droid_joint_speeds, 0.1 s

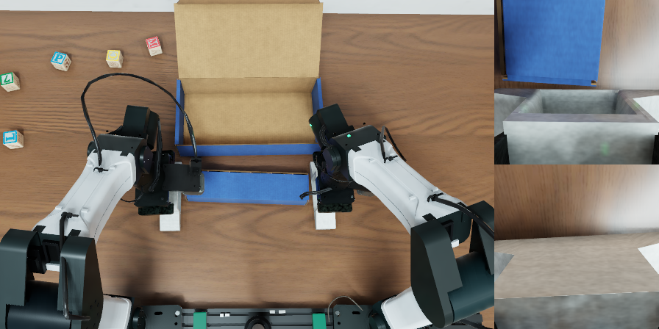R joints 21 99 60 -51 -1 108, 271 -149 57, 0 -1 -100, -100 -3 0, 81. L joints -8 91 53 -48 11 82, 265 186 63, 2 -20 -98, -100 -3 -2, 81. Camera 40 41 903, 32 -2 -95, 0 -100 2

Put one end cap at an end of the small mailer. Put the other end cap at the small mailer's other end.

[0.02, 0.04, 0.00, 0.00, 0.02, 0.01, 0.00, 0.00, 0.00, 0.00, 0.00, 0.00, 0.00, 0.26]
